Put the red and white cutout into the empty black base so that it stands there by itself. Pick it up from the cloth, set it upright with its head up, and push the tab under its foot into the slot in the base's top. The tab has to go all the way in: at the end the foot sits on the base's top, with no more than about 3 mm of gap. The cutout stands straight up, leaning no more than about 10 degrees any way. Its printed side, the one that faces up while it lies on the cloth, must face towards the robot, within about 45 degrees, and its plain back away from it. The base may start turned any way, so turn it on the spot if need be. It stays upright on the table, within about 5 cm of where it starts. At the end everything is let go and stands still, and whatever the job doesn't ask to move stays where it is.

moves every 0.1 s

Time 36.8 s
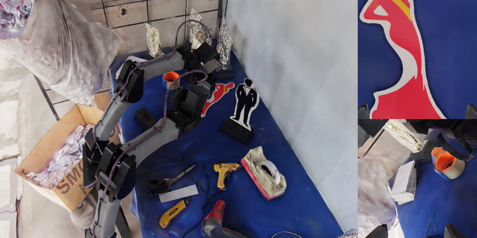C551 R501696443488531594573567487035 L534738491541587526556498417061

R471478475493505484500 L505543506494491507500
R471485475492505486500 L506538506495491506500
R468482471491505485500 L505538504496492506500
R468482468491506483500 L502536502496493506500
R471486468491506484500 L503530501496494505500
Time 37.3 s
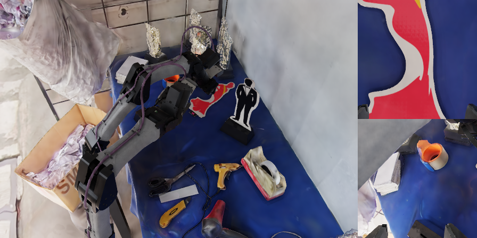C551 R491691434500543590581553475035 L535747493534590526562499422061

R470487465491505484500 L503522501497496503500
R472488463490505484500 L502518501498497503500
R473492463490505485500 L501516499498497503500
R473492460490506484500 L501516499498497503500
R474493458490506484500 L502516499498498502500
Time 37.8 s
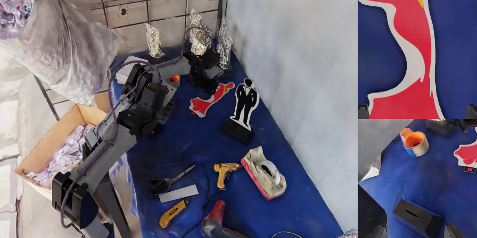C551 R481688421514552585587535465035 L536748493533591526564499423061

R476494457490506484500 L502516499498498502500
R484495469493504488500 L501515499498498502500
R488498472493503489500 L501510499
R490501474494503490500 L501503500
R488502474494503491500 L501497500
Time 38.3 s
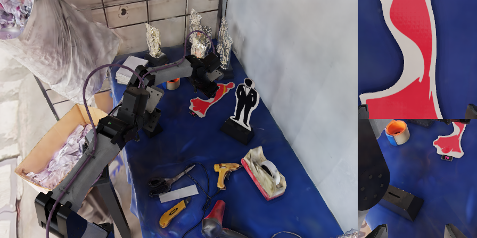C551 R475687411525557578588520457035 L536753493531592525565499424061

R487497475496502491500 L501496501
R489494479497501492500
R493496485498501494500
R494498487498500495500
R493499488498500496500
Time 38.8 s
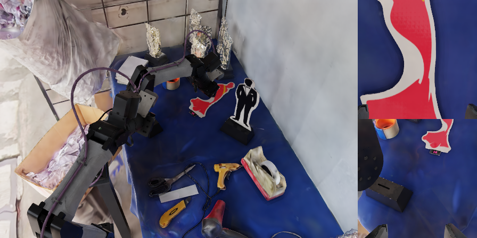C551 R473686405530558575588513454035 L536752493531592525565499424061

R492498487498500495500
R491496486499499495500
R491496486499499495500
R492496488499499496500
R493497492500499496500
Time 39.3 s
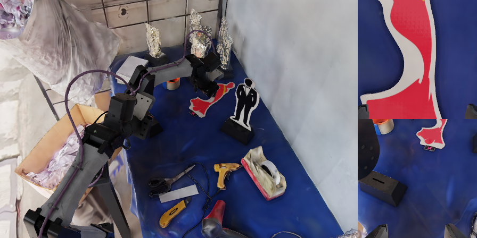C551 R472686402533559574588509453035 L536752493531592525565499424061

R494497494500499497500
R495497495
R495496496501499498500
R495496496501498498500
R495496496
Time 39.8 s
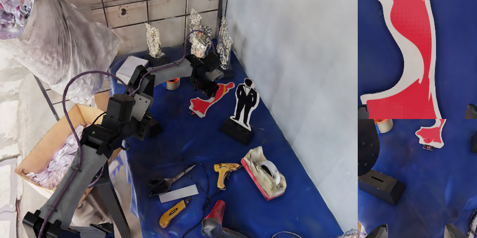C551 R471686401534559574588508453035 L536752493531592525565499424061

R497497498
R498499500
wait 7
L502509502
L504518504500501501500
L507530507
L510539509
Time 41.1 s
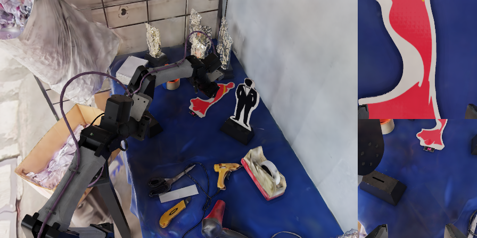C551 R471685401533558574589507454035 L537755494531592525565499424061

L509535509
L510529510
L511520511
L512514511502501498500
L509516509
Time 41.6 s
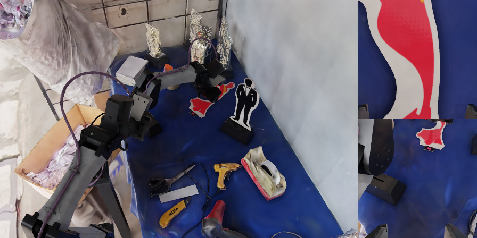C551 R471685401533558574589507454035 L540764496531592525565499424061

L507518507
L504519505
L502519504
L500518502
L501515502
